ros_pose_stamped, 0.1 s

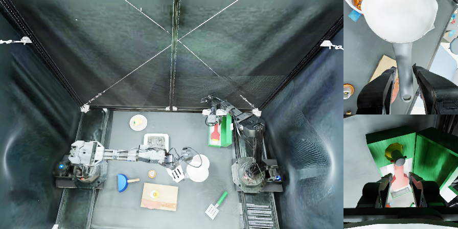R 313 -297 56, -45 -25 -86, -17 -92 35, 31. L -47 -52 219, -20 -44 -87, -80 -44 40, 23. Camera -206 16 1263, 43 -2 -90, 2 -100 3
right_pose: {position: {x: 0.3130, y: -0.2973, z: 0.0562}, orientation: {x: 0.956, y: -0.124, z: -0.216, w: 0.156}}
right_gripper: {position: 0.0313}
left_pose: {position: {x: -0.0466, y: -0.0521, z: 0.2187}, orientation: {x: 0.847, y: -0.469, z: 0.020, w: 0.250}}
left_gripper: {position: 0.0230}

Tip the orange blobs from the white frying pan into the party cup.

right_pose: {position: {x: 0.3131, y: -0.2972, z: 0.0563}, orientation: {x: 0.956, y: -0.123, z: -0.216, w: 0.157}}
right_gripper: {position: 0.0318}
left_pose: {position: {x: 0.0023, y: 0.0020, z: 0.2084}, orientation: {x: 0.809, y: -0.539, z: 0.064, w: 0.225}}
left_gripper: {position: 0.0000}
